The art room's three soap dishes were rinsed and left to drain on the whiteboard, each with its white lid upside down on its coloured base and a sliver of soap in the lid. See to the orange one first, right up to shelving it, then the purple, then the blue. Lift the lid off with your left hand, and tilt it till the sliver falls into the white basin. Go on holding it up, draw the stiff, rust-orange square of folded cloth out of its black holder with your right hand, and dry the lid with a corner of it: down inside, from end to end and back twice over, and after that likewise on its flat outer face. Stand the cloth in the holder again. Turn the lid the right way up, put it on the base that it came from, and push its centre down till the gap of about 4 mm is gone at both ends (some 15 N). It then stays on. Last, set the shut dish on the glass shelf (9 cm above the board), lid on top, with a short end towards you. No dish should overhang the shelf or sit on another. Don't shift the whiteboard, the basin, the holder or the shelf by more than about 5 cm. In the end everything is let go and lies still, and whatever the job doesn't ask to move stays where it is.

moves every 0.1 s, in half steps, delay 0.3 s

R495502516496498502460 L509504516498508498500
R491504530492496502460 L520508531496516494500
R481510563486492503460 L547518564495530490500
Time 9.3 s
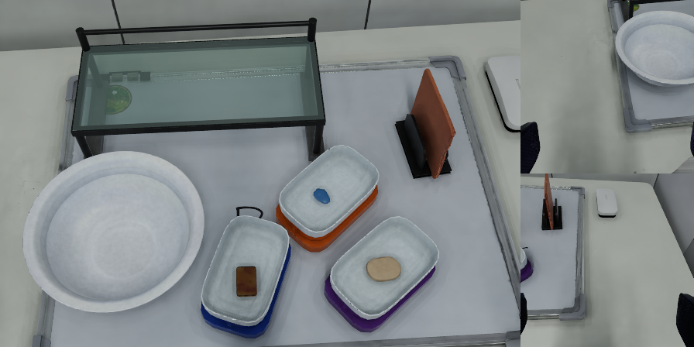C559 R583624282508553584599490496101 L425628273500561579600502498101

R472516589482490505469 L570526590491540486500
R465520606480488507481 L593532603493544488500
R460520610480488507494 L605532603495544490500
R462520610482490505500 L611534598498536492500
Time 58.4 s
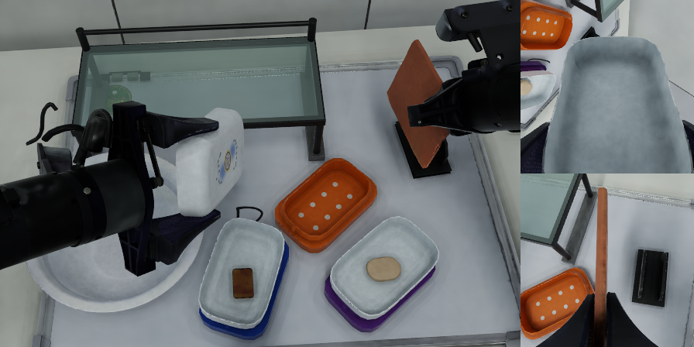C559 R547635355477582553596509527005 L486618322573544552499424565077

R528528531495512490495 L502504500487496489490
R517542517496508492495 L500502500490498492490
R512554509498506496495 L500502500492498494490
R504562504 L500500498496500496490
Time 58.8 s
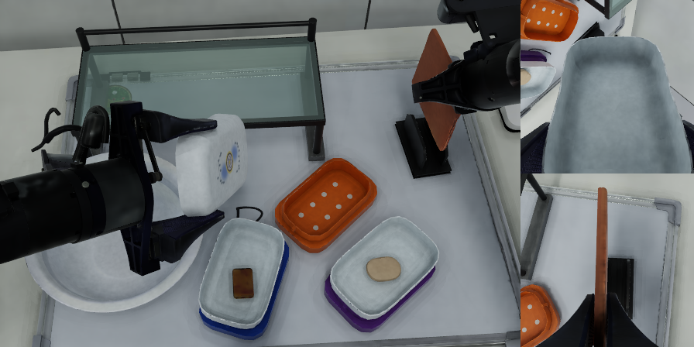C559 R552641363488585552598502519005 L487618323574543551494429570077

R502570500
R500564498
R500554498
R502534498
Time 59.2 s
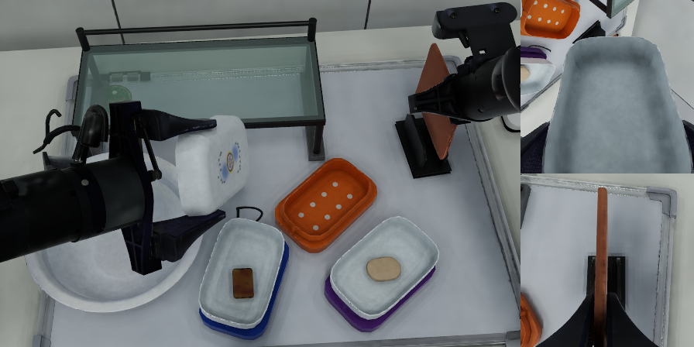C559 R554652364491585551599500517005 L487618323575543550492430571077

R500520498
R502508498
hold
hold
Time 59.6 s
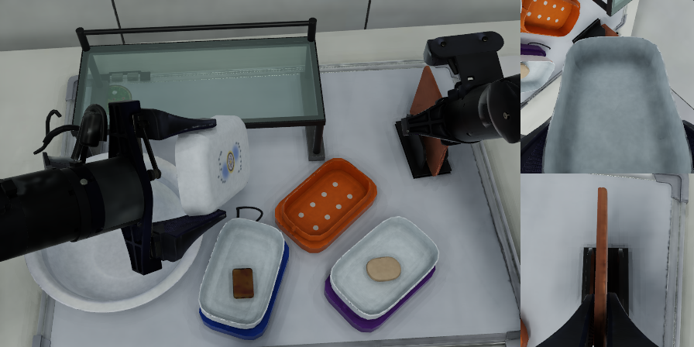C559 R554659364491585552599500517005 L487618323575543550492431572077

R500500496
R500500496
R500500496
R500500496
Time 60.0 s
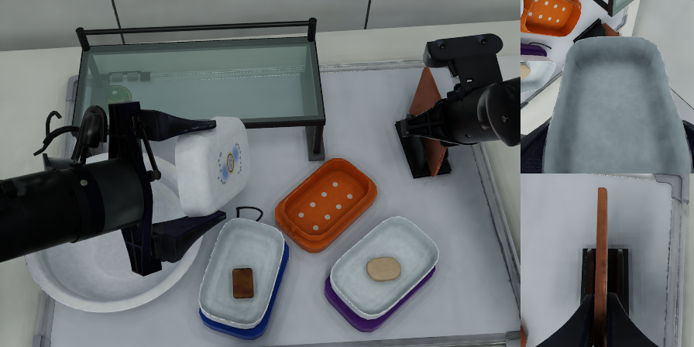C559 R554660364491585552599500516005 L487619323575543550492431572077

R500500496
R500500496
R500500496
hold
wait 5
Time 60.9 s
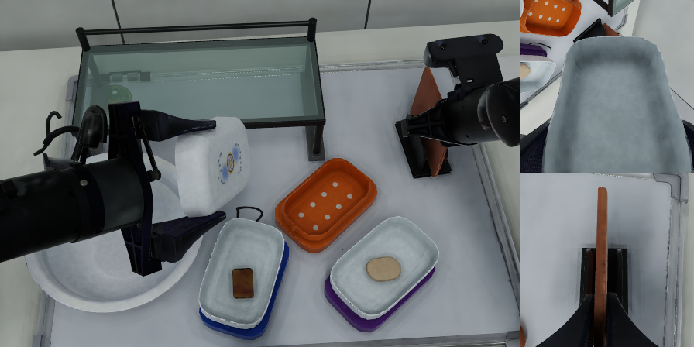C559 R554660364491585552599500516005 L487619323575543550492431572077

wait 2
R500500500500500500525
R500500500500500500525
R500498500500500500517
R498496504
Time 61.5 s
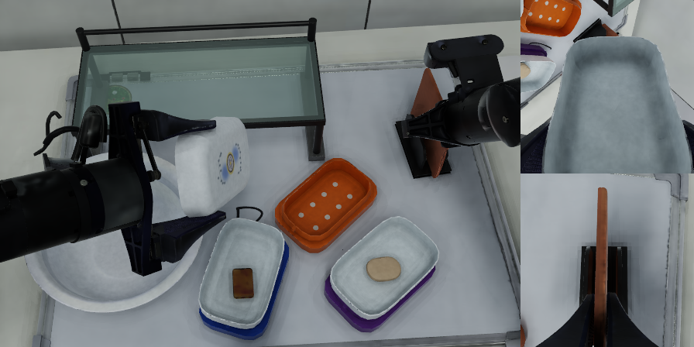C559 R554660364492585551599500516012 L487619323575543550492431572077

R498496504
R500496504
R500496504
R500480498502500500540
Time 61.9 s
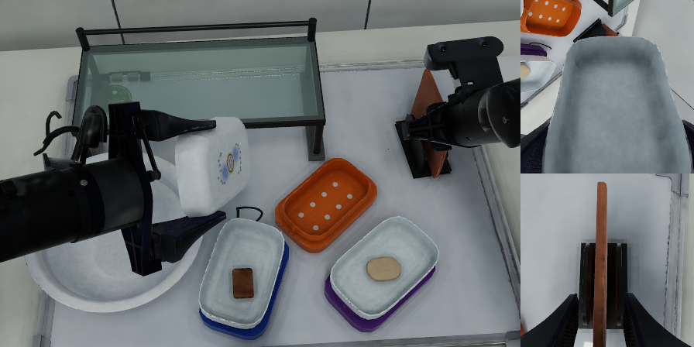C559 R554660363492586551599500516029 L487619323575543550492431572077

R500462492502500500540
R489432473498506510540
R478412461493512520537
R447410445486526541525
R419418436479534557510
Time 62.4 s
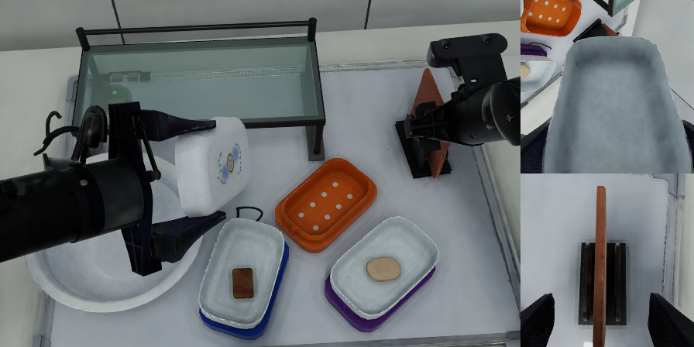C559 R555656362492586551599500515075 L487619323575543550492431572077

R401432431475540569500
R391438428470542575500
R389442430468544577500
R389446430466542576500
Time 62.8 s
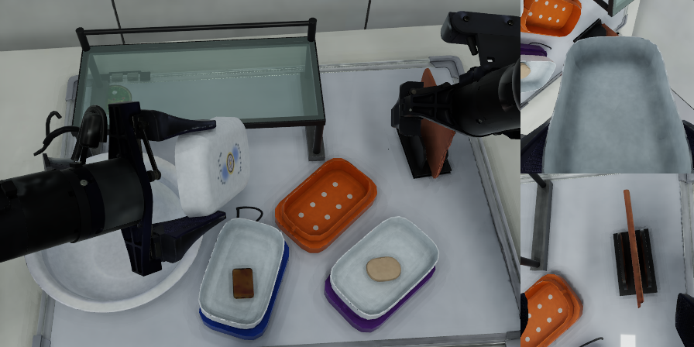C559 R545642352478586546597525499099 L487619323575543550492431572077

R389452430464540576500
R391454430462540574500
R395454435464538572500
R401452441466538570500
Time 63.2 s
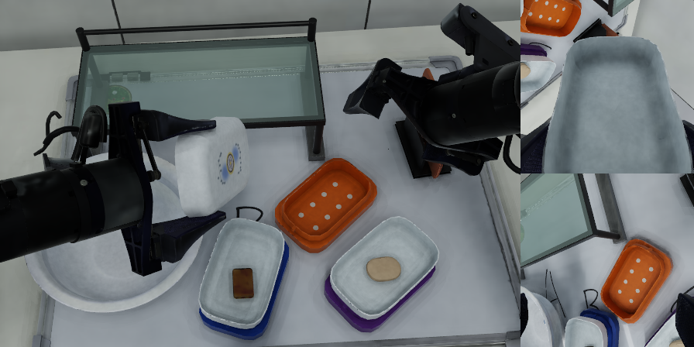C559 R527632342454579540575559470099 L487619323575543550492431572077

R412456450469536563500
R420458456469532559500
R432464465472528549500
R441468471476526543500
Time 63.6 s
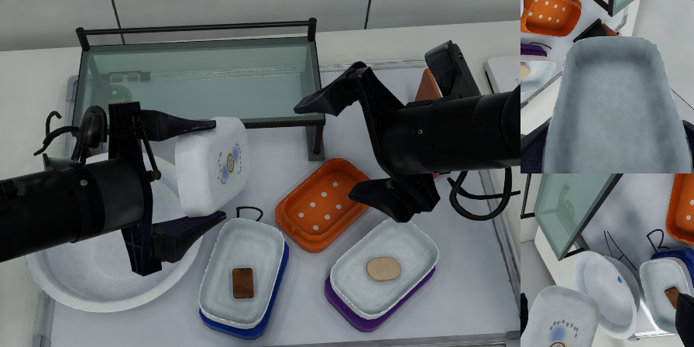C559 R511625331434566537542573446099 L487619323575543550492431572077

R451478480480522535500
R457486488483518529500
R454502504487514519500
R449518517491510512500
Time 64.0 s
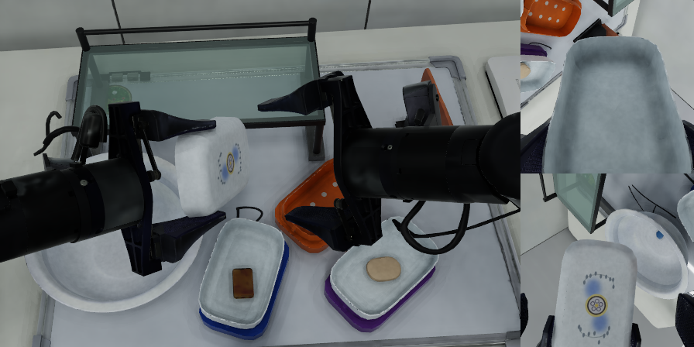C559 R500620325425554539516572432099 L487619323575543550492431572077

R447532525494506506500
R448530531
R461520526
R473514521
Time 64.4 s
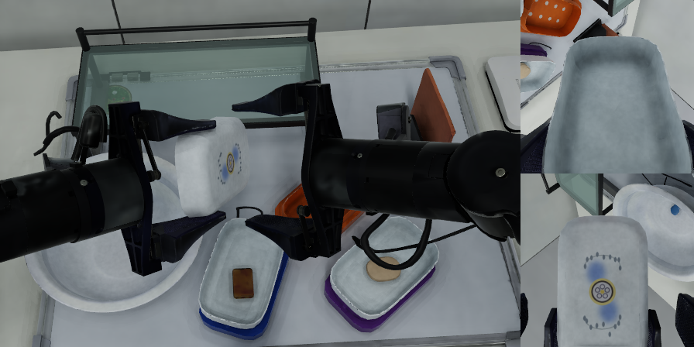C559 R492622325423550540507568427099 L487619323575543550492431572077

R485506513
R492502510
R494500508502502500495
R496500506502502500495
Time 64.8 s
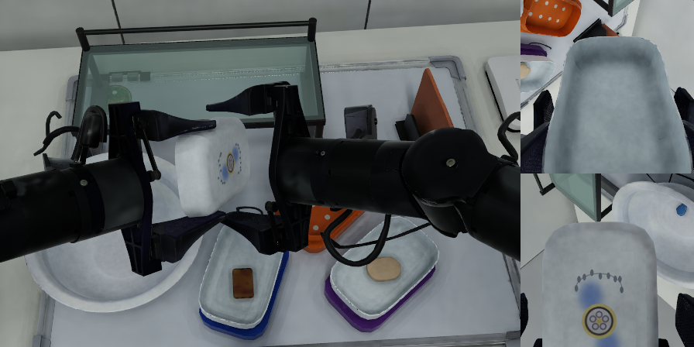C559 R488625328423550540507568427099 L487619323575543550492431572077

R496502506500502500492
R498502506500502500492
R498502504500500500492
R498500502500500500492
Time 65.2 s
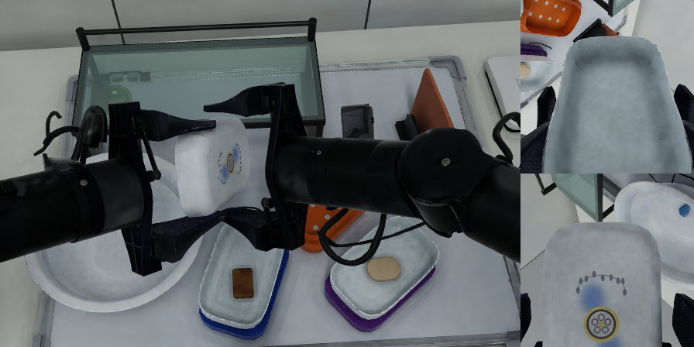C559 R487624329423550540506569428093 L487619323575543550492431572077

R498500500500500500492
R500500500500500500492
R500500500500500500492
R502498500500500500492
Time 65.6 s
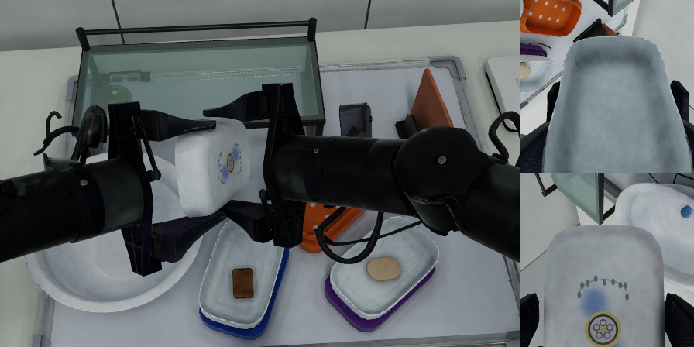C559 R487625329423550541506569428081 L487619323575543550492431572077

R502498500500500500492
R502498500500500502495
R500498500500500502495
R500498498500500500506
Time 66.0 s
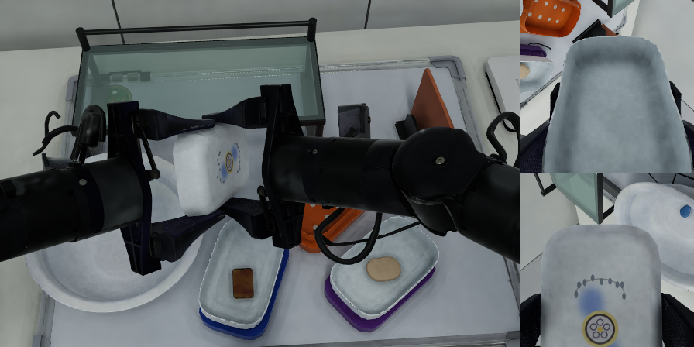C559 R487625329423550540507569427075 L486619323575543550491431572077

hold
hold
hold
L500500502500500500525
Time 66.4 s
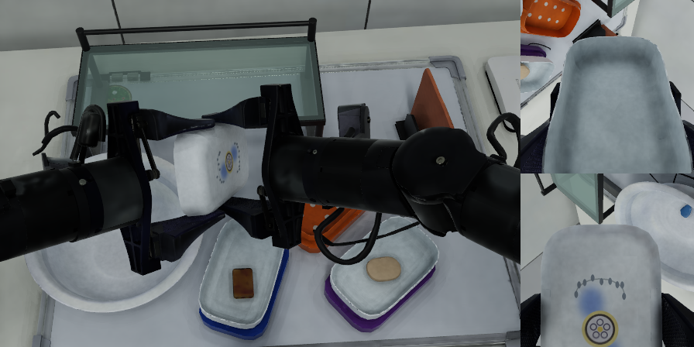C559 R487625329423550540506569428075 L486619323575543550491431572077

L500500500500500500525
L500500500500500500515
hold
hold
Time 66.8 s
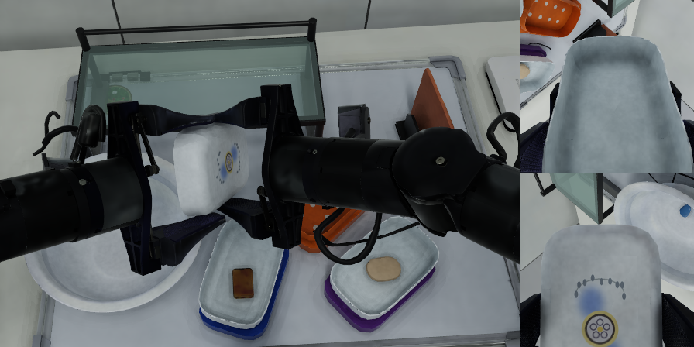C559 R487625329423550540506568427076 L486619323575543550491431572099

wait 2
L486496495
L474490491
R506506502500498496500 L455488478506506508500
R512512505500496492500 L444488467511510517500
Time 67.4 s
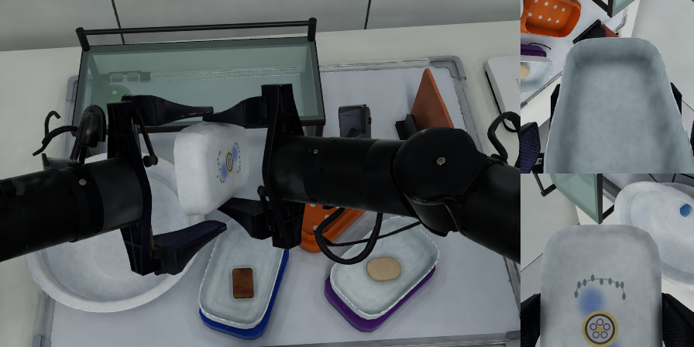C559 R487625329423550540506568427076 L486619323575543550491432572100

R525526511499494482500 L454504466522524533500
R537540518497492472500 L466518468532534548500
R545552518494490464500 L477530475539542558500
R551564521492490456500 L479530479543546562500
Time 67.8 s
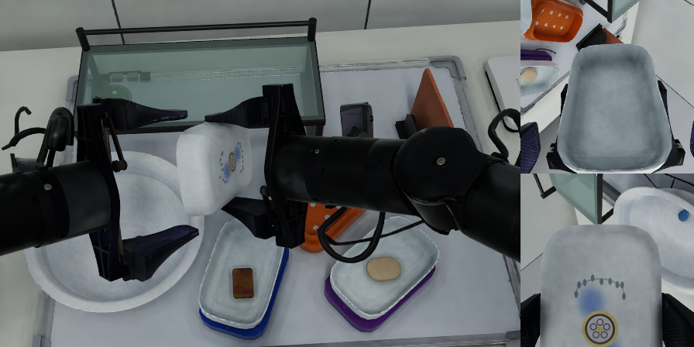C559 R488626330425552540510569429076 L479617319575546548499428570100

R555568521490490451500 L481526485547548562500
R557566521490492451500 L483524485547550562500
R557564521491494449500 L485524485547552560500
R557564521491496447500 L483526485547552560500
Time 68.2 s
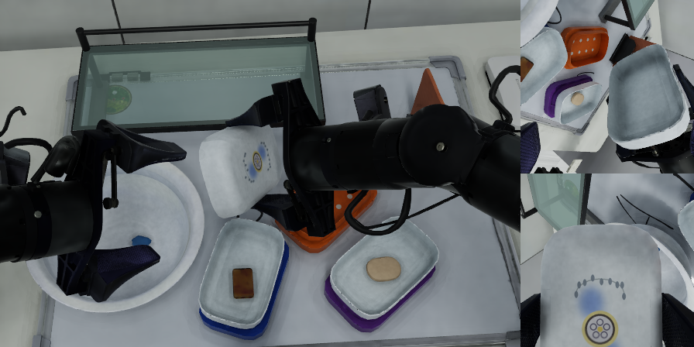C559 R496633333435568535528564429076 L475624315568560541538423551100

R559564523491498445500 L483524487547554560500
R561562523491500445500 L480522491547552560500
R557560521491500445500 L480522495545552556500
R555558521491500445500 L480520497545550554500
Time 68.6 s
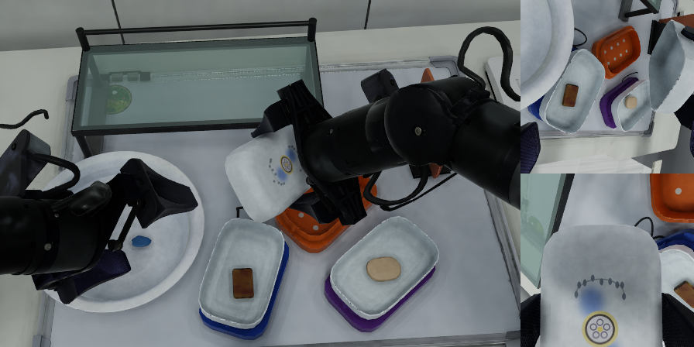C559 R504641337455584531547551428076 L473630311558573536573434517100

R551556519493500448500 L480520497543548552500
R549552518492500452500 L482520497542546548500
R543546518494500456500 L484516501538542544500
R539542518494500458500 L486514501534540538500
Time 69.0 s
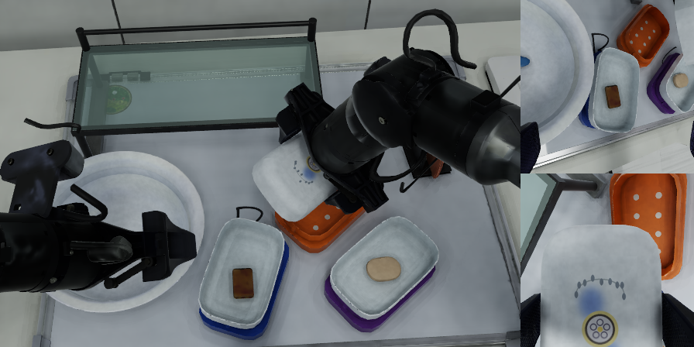C559 R513649341481594528560534428076 L470635309545581537590459482100

R533538514496500464500 L490510503530534532500
R529534513496500468500 L492506504529532527500
R523538511493500474500 L494502504523524521500
R518542509491502476500 L496498504519520517500
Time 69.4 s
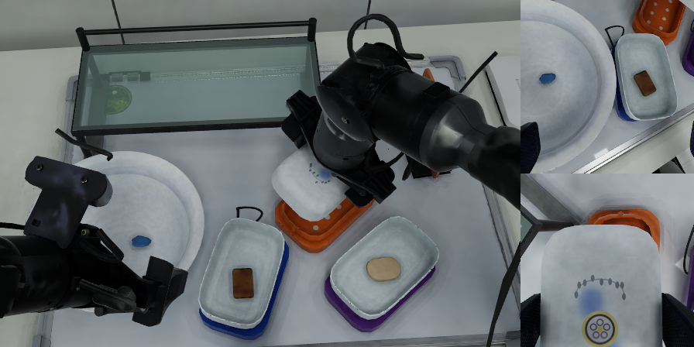C559 R519654345501596527567519428076 L467640308534585541589485457100

R510550506489502481500 L500494506516512509500
R506558502487502483500 L504492506512508503500
R504550500487502487500 L504490506510504499500
R504542498489500489500 L506490506508504498500
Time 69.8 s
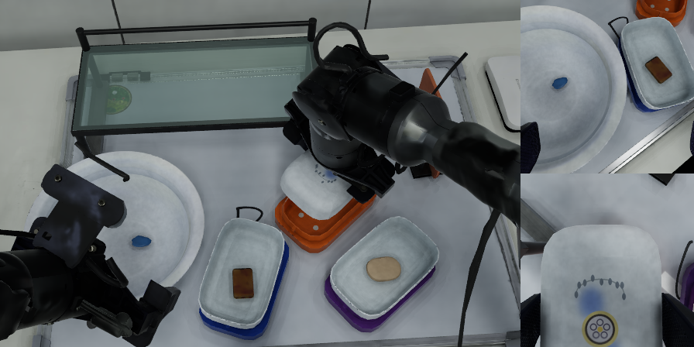C559 R521660348512596525569510428076 L465641307530585543585498447100

R506526496490500494500 L506488506508504498500
R506516494494500496500 L506488506508504498500
R506512494494500496500 L504490506506502498500
R506510492494502496500 L502494504
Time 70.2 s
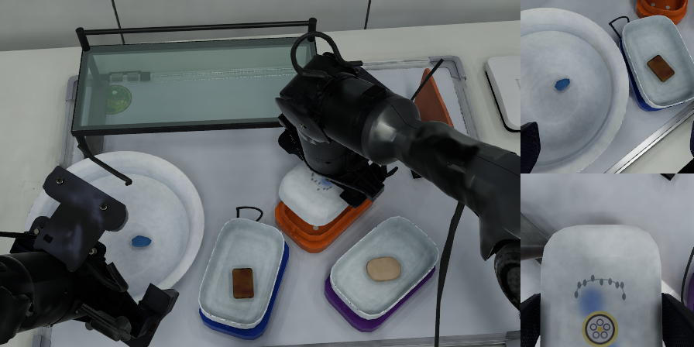C559 R520665349516596521569504428076 L465641307530585544584499446100

R506510492494502496500
R506512492494500496500
R504510494
R502506496
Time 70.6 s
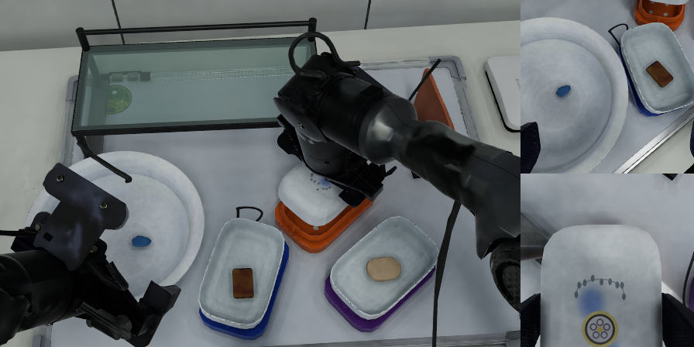C559 R520665349517596520569503428076 L466640308531583546584499445100

R500504496
hold
hold
hold
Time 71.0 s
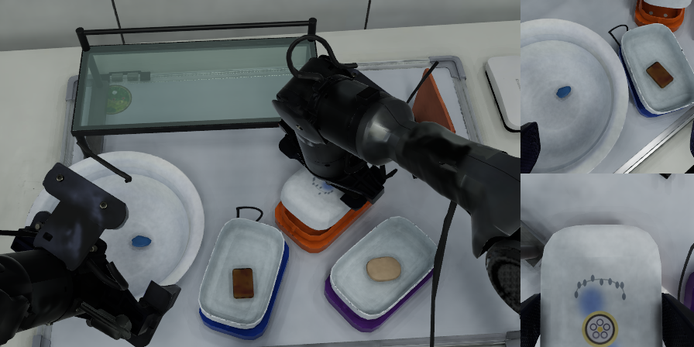C559 R521667348518597519569501428076 L466640308531583546583499445100

R500506500
R500510500502502500500
R500516500
R500522500504504500500
R498522498506502496500
R496518498508502494500
R494514498510500493500
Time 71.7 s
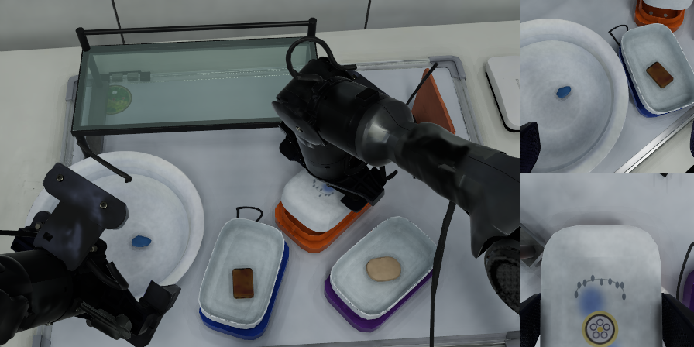C559 R521668347519597518569500427076 L466640308531583546583499445100

R494512496510500493500
R496514498512500491500
R496514498513500489500
R498514500513500489500
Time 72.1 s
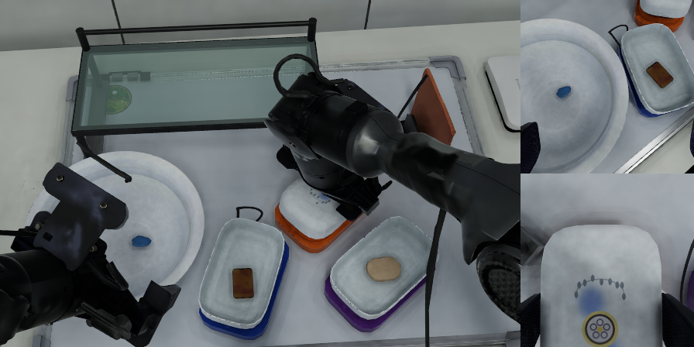C559 R520670346522595521568500427076 L466640308531583546583499445100

R498514498510500491500
R498512500508500494500
R498508500504498496500
R498508500
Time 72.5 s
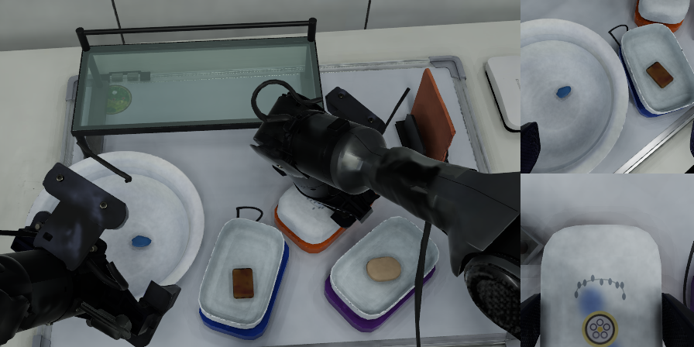C559 R520672346527593526568501427076 L466640308531583546583499445100

R498506500
R498506500
R498506500
R500504500
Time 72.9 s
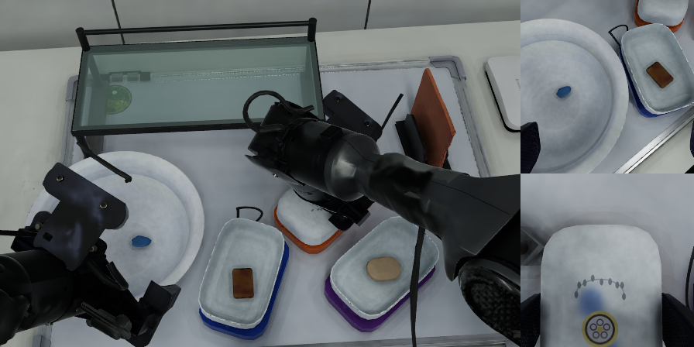C559 R520672346528592527568501427076 L466640308531583546583499445100

hold
R502504498
R502504498
hold
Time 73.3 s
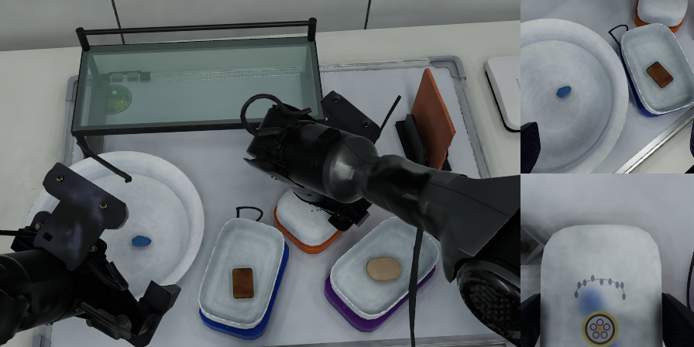C559 R520672346529591528568501427076 L466640308531583546583499445100

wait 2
R502502498500500500520
R500502498500500500520
R500500500500502500511
R498492504
R498490504
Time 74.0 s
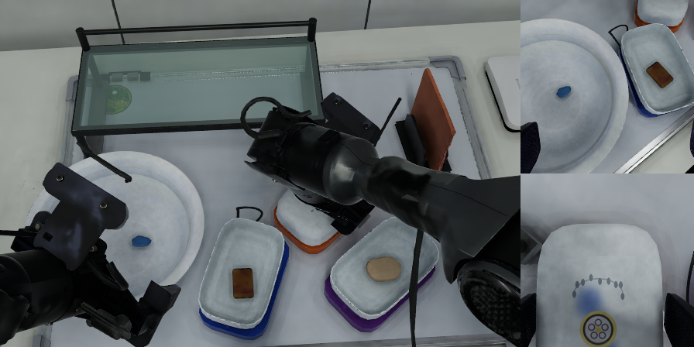C559 R520674346529592528569501428094 L466640308531583546583499445100

R498490504
R498482504
R500474502
R500460500500500502500
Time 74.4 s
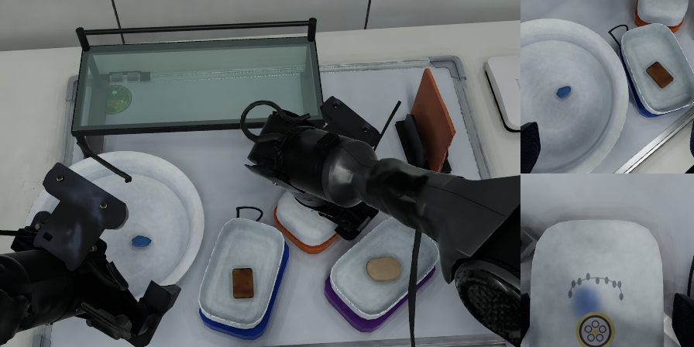C559 R520674346528592528569501427095 L466640308531583546583499445100

R500446500500498506500
R500444500499496514500
R498450498499494520500
R500462498495494526500
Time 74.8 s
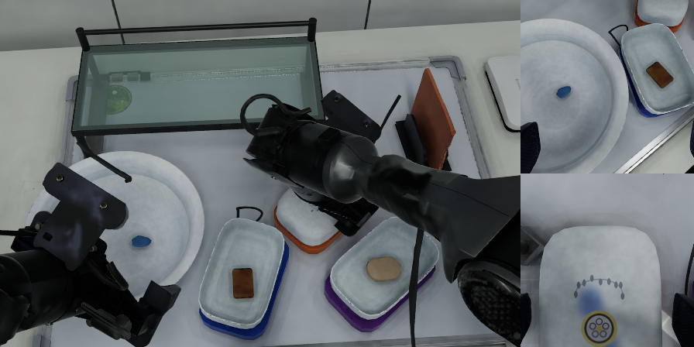C559 R520670346528592529568502427095 L466640308531583546583499445100

R500474498493492528500
R496484500487494529495
R494490500483494529495
R492498500479496525492
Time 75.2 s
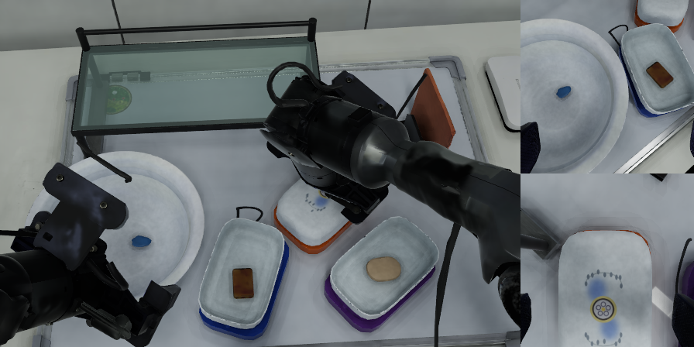C559 R519662346517595527569508428095 L466640308531583546583499445100

R488500501479496523492
R488506501481498519492
R492516498479498513492
R496516498486498509492
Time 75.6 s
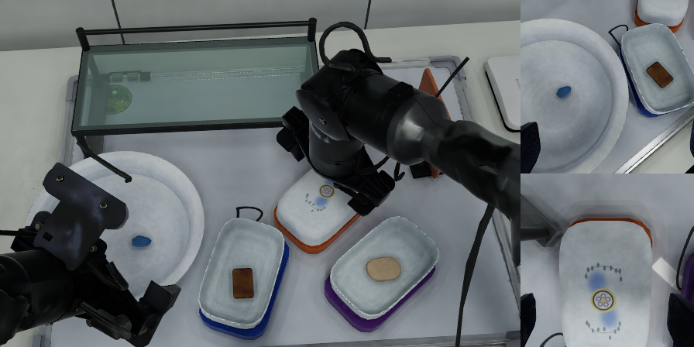C559 R518661346503598517569511428085 L466640308531583546583499445100

R498514498490498505492
R498514500492498506492
R500512502494500504492
R500510502496500502492
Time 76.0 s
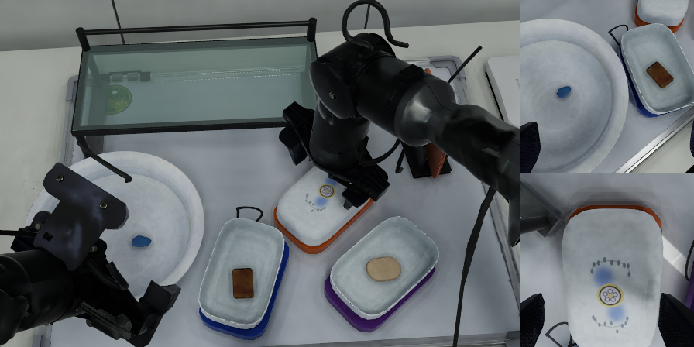C559 R517664346497600509569509428073 L466640308531583546583499445100

R500508500498500502492
R500506500498500502492
R500504500498500502492
R500504502498500502492
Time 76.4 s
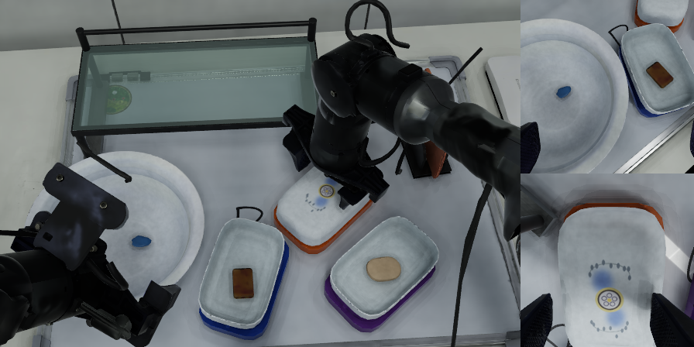C559 R517665346496600507569508428062 L466640308531583546583499445100

R500502502498500502492
R500502502500498502492
R500500502500498502492
R500500502500500502492
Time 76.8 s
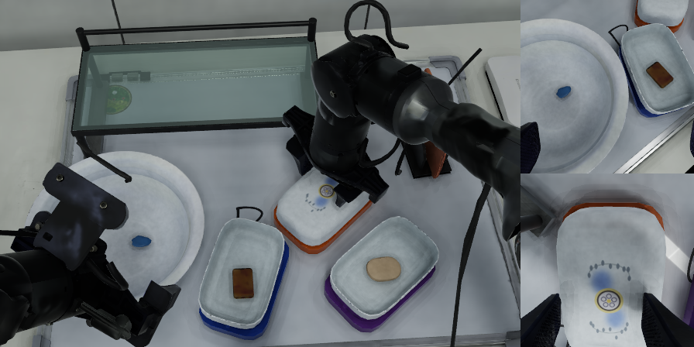C559 R517666346496600507569507428050 L466640308531583546583499445100

R500500500500500500492
R500500500500500500492
R500500500500500500492
R500500500500500500492
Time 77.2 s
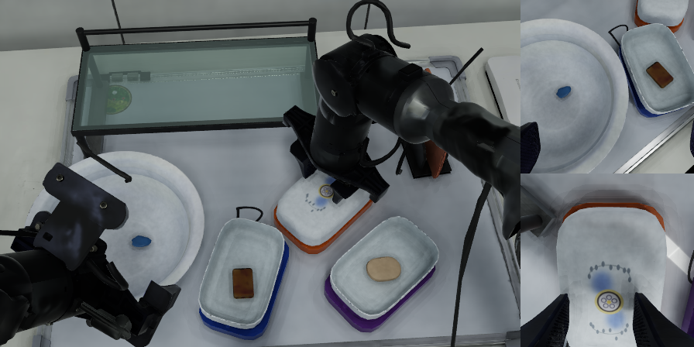C559 R518666346496600506569507428038 L466640308531583546583499445100

R500500500500500500492
R500500500500500500492
R500500500500500500492
R500500500500500500492
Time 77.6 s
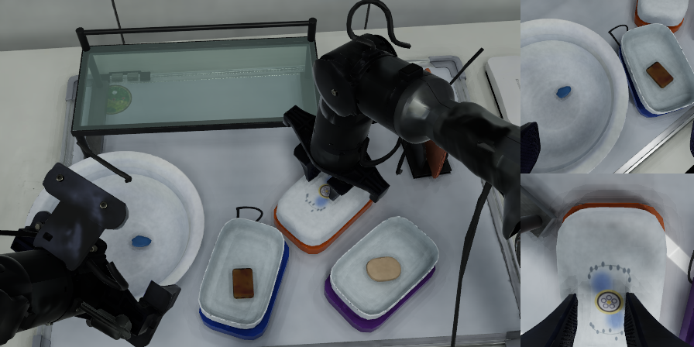C559 R518666346496600506569507428027 L466640308531583546583499445100

R500500500500500500492
R500500500500500500492
R500500500500500500493
R500500500500500500495
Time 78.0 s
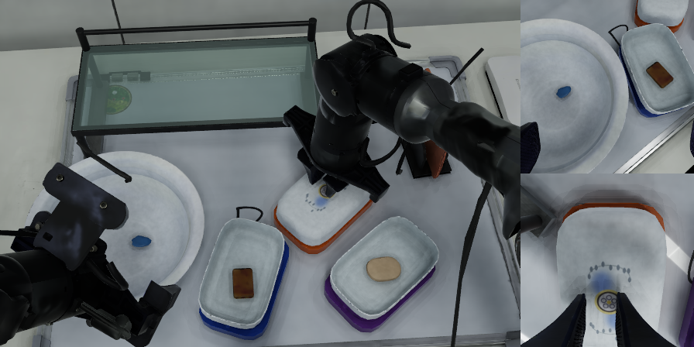C559 R518666346496600506569507428015 L466640308531583546583499445100

hold
hold
hold
hold
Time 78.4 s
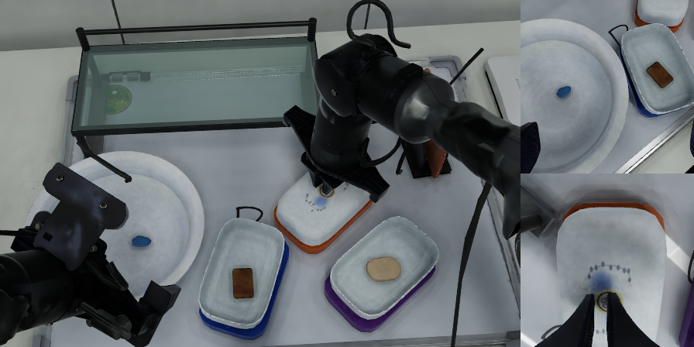C559 R518666346496600506569507428006 L466640308531583546583499445100

R500506500
R500510500
R502520498
R504528496498500498500
R506536490494500496500
R509540486492500496500
R513548481488500493500
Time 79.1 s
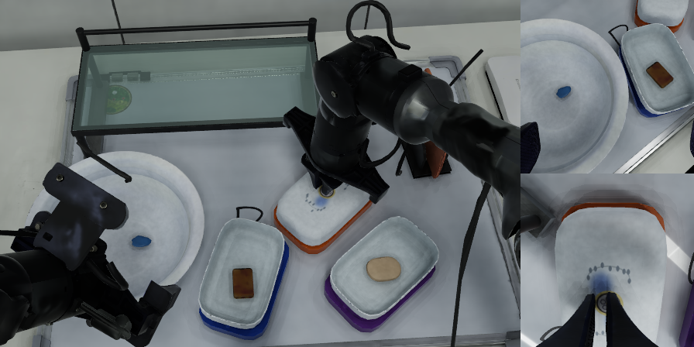C559 R518667346496600506569507428006 L466640308531583546583499445100

R515558475484500491500
R520568469483500489500
R522570465481500487500
R522566465481500487500
